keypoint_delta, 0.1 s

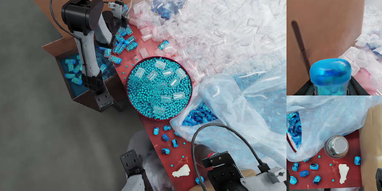R 231 416 -113, 43 88 20, 45 -1 -89, 98. L -109 646 663, 36 12 92, 93 0 -36, 35. Camera 723, 0 97 25, 100 0 0

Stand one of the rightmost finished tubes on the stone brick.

R500500500 L500500499497501502506501499
